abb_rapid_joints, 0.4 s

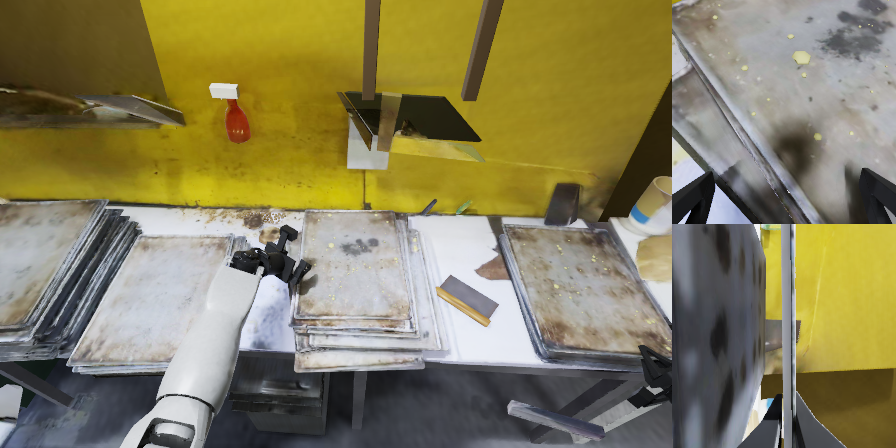R joints 7 -47 13 49 53 27 -48, 500 -644 86, 99 16 0, 0 2 100, 6. L joints 25 15 -14 -59 -4 25 38, 766 188 117, 60 -48 -64, -62 -79 0, 89. Torso joints -100. Base. Camera 157 60 858, 71 1 -70, -1 -100 -2
T_ROB_R: MoveAbsJ [6.8,-47.3,12.8,49.3,53.0,27.1,-47.6], vmax, fine, tool0;
T_ROB_R: g_MoveTo 5.9;
T_ROB_L: MoveAbsJ [25.2,15.0,-13.7,-59.4,-4.4,24.7,38.1], vmax, fine, tool0;
T_ROB_L: g_MoveTo 89.4;
Set_torso [-100.0];
Set_base [0.0,0.0,0.0];

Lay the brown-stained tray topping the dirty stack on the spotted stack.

T_ROB_R: MoveAbsJ [1.3,-46.9,15.2,41.1,54.5,31.5,-46.0], vmax, fine, tool0;
T_ROB_R: g_MoveTo 19.6;
T_ROB_L: MoveAbsJ [25.2,15.2,-13.6,-59.4,-4.4,24.7,38.1], vmax, fine, tool0;
T_ROB_L: g_MoveTo 90.0;
